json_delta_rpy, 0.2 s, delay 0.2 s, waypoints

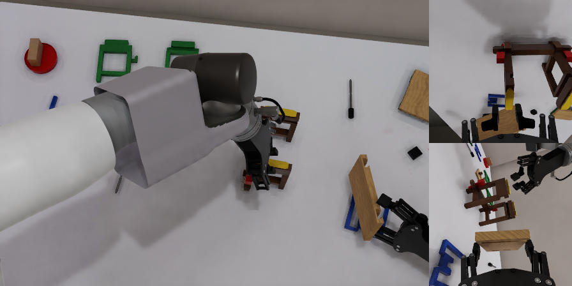R 431 -186 94, 46 89 -7, 25 -5 97, 66. L 474 -5 140, -3 -36 -93, 100 1 -3, 23. Camera 188 36 993, 33 5 -94, 16 -99 0

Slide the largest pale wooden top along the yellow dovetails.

{"right": {"position": {"x": -0.1, "y": -0.5, "z": -0.5}, "rotation": {"roll": 0.1, "pitch": 0.1, "yaw": 0.0}, "grip": 0.35}, "left": {"position": {"x": -9.1, "y": -21.4, "z": 15.7}, "rotation": {"roll": -12.9, "pitch": 12.0, "yaw": 18.6}}}
